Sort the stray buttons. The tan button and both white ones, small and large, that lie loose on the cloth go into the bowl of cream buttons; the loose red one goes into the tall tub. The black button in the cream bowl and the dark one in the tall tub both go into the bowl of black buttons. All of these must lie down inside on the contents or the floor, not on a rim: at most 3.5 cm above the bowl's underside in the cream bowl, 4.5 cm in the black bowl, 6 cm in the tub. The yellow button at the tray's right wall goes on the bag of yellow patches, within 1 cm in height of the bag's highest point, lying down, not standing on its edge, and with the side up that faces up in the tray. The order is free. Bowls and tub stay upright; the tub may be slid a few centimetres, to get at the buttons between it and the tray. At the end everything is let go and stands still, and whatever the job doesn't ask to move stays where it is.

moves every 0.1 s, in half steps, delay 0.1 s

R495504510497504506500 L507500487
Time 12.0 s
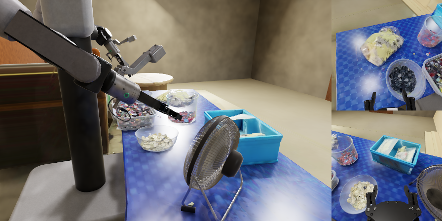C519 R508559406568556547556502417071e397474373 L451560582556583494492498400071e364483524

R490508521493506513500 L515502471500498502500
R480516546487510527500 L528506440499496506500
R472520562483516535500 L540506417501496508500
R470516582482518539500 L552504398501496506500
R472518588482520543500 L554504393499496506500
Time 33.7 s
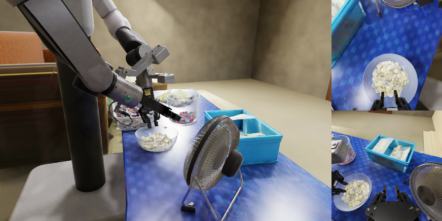C519 R510559399568556547556502417022e432453342 L491583444518596479423500436025e442485521

L526480569507470507500
L535496582507464509500
L536524592509458511500
L536544588509456511500
L527554573507460511500
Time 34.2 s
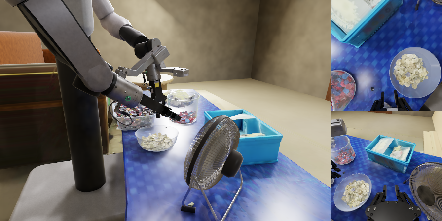C519 R510559399568556547556502417022e432453342 L498582463515598491445501417025e439486524

L526554563505466509500
L518542546505476507500
L513526531504482504500
L509510511500490502500
L506502505
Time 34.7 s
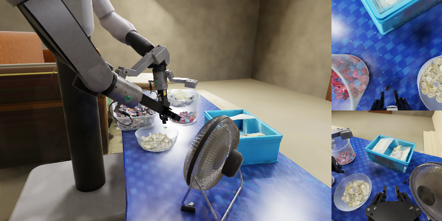C519 R510559399568556547556502417022e432453342 L502592476510599498465502406025e440486519

L504498500
L504498500
L504498500
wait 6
L500514502
L498526502
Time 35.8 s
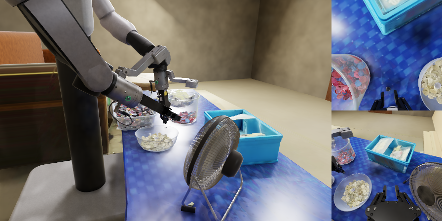C519 R510559399568556547556502417022e432453342 L503592476510599498466502406025e441486518

L496528504
L496526502
L498518502
L498512502
L500508500
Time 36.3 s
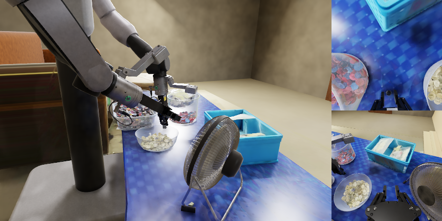C519 R510559399568556547556502417022e432453342 L502598476510599498467501406025e442485515

L500508500
L500506500502502500495
L500504500502502500495
L500502500500502500495
L500502502500500500495
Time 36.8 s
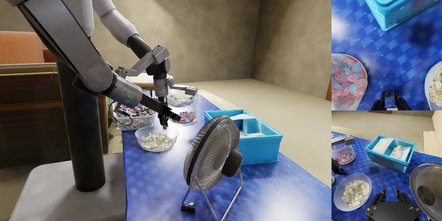C519 R510559399568556547556502417022e432453342 L502600476510600498466501406020e443485513

L500504502502500498495
L500504502502500498495
L498504500500500500495
L496504502500502502495
L498502502500502500495
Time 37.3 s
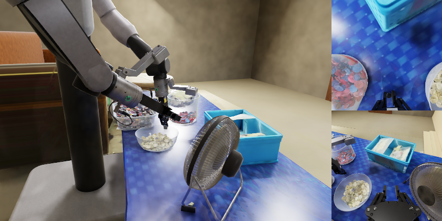C519 R510559399568556547556502417022e432453342 L503600476510599498466501406014e443485513

L496502502502500500495
L496502502502500500495
L496502500500500500508
L496502500
L496502500
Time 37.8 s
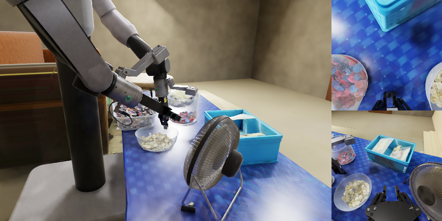C519 R510559399568556547556502417022e432453342 L503600476511599498466502406014e443484513

L496502500
L496502500
L496502502
L498502502
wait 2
L498498502
L498492502
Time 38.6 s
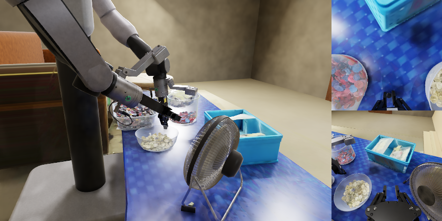C519 R510559399568556547556502417022e432453342 L503600476511599498466502406014e443485514

L498470498
L499452494
L493426487
L487406485496500502500
L482416500
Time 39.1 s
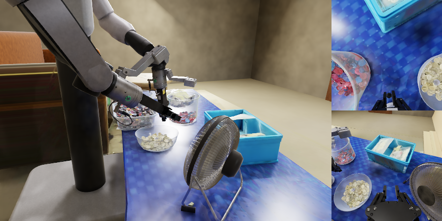C519 R510559399568556547556502417022e432453342 L500588476509600499466502406014e438487522

L480434524496496498500
L466466563498490496500e455500576
L460484585498488496500e451490592
L458496611502488496500
L456498606500486496500
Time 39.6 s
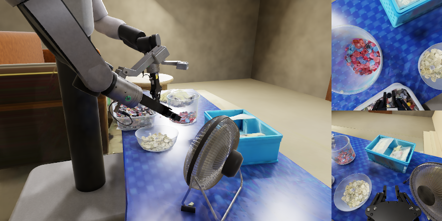C519 R510559399568556547556502417022e432453342 L493577489512599497473500404014e426487538

L454500608500486496500
L454500606500486496500
L456500608500486496500
L454500610500486496500
L454498610500486496500
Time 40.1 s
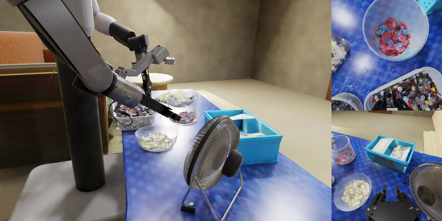C519 R510559399568556547556502417022e432453342 L481577516516599498486500401014e410480557

L454498610500486498500
L454498610502486498500
L454500610502486496500
L457504600500486496500
L459506597500486498500
